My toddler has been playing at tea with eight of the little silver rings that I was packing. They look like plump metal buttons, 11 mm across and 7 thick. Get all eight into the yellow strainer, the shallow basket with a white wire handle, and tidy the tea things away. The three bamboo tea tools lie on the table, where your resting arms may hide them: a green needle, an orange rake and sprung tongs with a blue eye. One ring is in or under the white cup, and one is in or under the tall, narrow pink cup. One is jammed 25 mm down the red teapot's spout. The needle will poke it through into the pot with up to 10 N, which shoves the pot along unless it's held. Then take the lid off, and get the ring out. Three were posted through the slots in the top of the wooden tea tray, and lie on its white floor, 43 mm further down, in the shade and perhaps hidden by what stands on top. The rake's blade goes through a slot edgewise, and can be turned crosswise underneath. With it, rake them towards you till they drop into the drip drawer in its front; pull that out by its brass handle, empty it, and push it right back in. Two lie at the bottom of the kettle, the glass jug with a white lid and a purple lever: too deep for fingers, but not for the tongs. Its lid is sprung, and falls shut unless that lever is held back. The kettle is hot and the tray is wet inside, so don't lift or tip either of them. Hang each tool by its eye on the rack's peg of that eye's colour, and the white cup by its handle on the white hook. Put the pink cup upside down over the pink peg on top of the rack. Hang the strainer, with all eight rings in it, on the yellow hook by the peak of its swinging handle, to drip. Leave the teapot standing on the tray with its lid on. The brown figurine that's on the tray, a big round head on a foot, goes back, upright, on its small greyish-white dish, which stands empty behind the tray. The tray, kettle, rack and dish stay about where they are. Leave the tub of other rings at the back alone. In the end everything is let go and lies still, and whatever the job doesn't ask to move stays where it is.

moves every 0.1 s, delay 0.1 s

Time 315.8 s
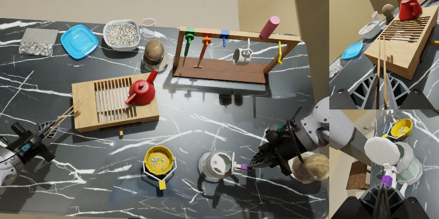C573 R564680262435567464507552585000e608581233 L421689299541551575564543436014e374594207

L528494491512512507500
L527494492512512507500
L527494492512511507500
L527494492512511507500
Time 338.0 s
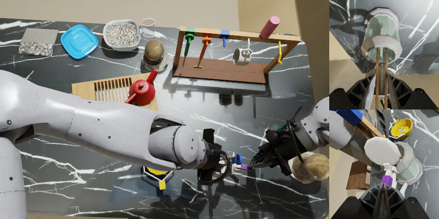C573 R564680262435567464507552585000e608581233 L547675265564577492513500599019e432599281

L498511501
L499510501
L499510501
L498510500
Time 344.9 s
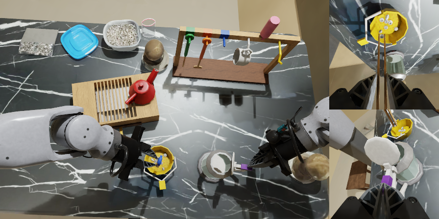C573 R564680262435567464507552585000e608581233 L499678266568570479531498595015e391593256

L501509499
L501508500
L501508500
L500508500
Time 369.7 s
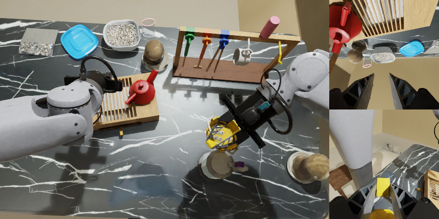C573 R529646274423545454447497585019e600573243 L461659330507569572400500510025e388592253

R516495516497518508490
R517496516497518508490
R516497517498518508490
R517497517498519508490
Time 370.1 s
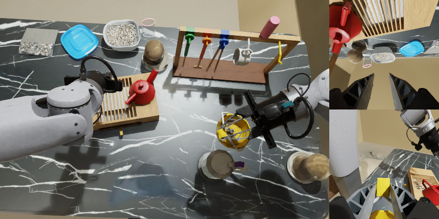C573 R535644279411536471468497595019e606577236 L461659330507569572400500510025e388592253

R517497516498519509490
R517497516499519509490
R517498516500518509490
R516497516500518509490
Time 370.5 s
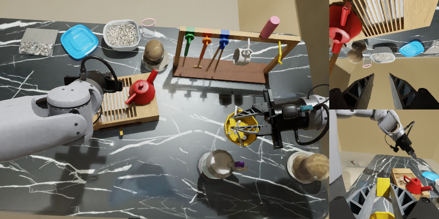C573 R543643286403523498497496600019e611584224 L461659330507569572400500510025e388592253

R517498516500519509490
R517498515501518509490
R517498515502518509490
R517499515503518509490
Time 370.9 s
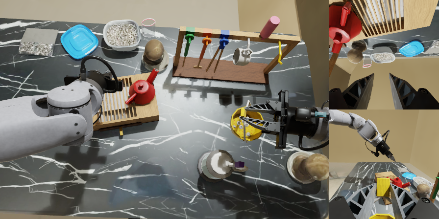C573 R549643292403513521521496598019e614591215 L461659330507569572400500510025e388592253

R517498515503518509490
R516499515503518509490
R517498516504518509490
R517499514505518508490
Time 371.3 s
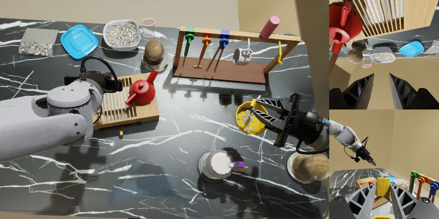C573 R557643299413499548548496587019e614602203 L461659330507569572400500510025e388592253

R516501513505518507490
R516501513505518508490
R516502513505517507490
R516502514505517506490
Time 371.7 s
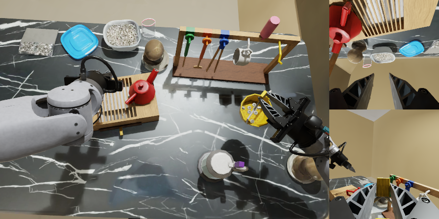C573 R564643305429487569570496571019e613609196 L461659330507569572400500510025e388592253

R516501515506517506490e490532484
R516501514507517506490e485541481
R519498515508519507490
R518499515508518506490
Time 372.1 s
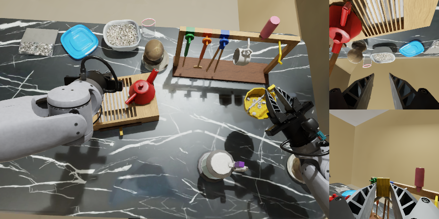C573 R571645311450476583586495551019e609621191 L461659330507569572400500510025e388592253

R516501515508517505490e476544490
R517501515509518504490e470549491
R520500515509519506490
R519501515509518506490
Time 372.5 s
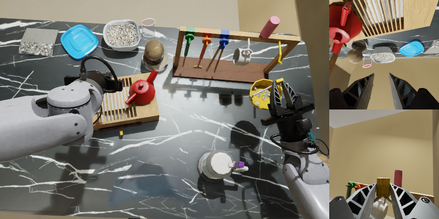C573 R578646316473464589596495527019e599637189 L461659330507569572400500510025e388592253

R518502514509518504490
R518502514509518504490e458541508
R516502518506516505490e458538513
R518502522504516506490
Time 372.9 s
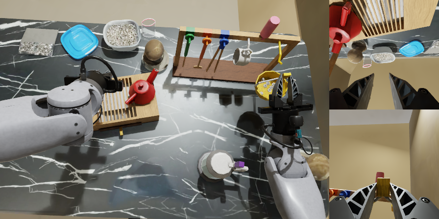C573 R585648322496454588600496502019e587651192 L461659330507569572400500510025e388592253

R511499524500510503490
R505499525495504502490
R503497524494501501490
R502496523494500501490
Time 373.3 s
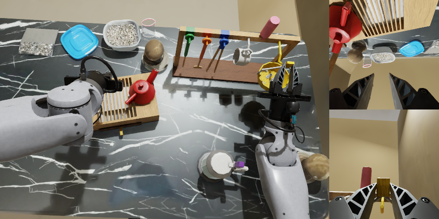C573 R590649332509457590600500490019e580657198 L461659330507569572400500510025e388592253

R501496514496500500490
R501497512497500500490
R501501514496500500490
R501499511
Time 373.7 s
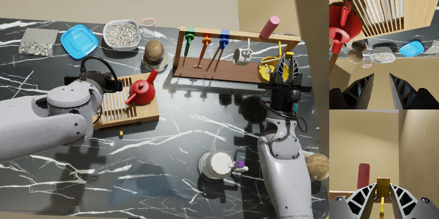C573 R590649338509463593600500490019e581657202 L461659330507569572400500510025e388592253

R501503506499500500490
R501508503
R501508502499500501490
R500506502
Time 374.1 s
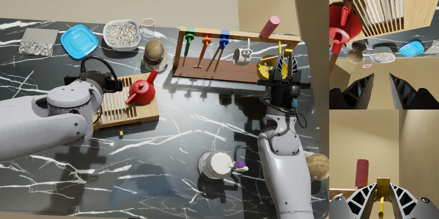C573 R591651340509465593600500490019e581657204 L461659330507569572400500510025e388592253

R500505501
R500505500
R500505500
R500504500
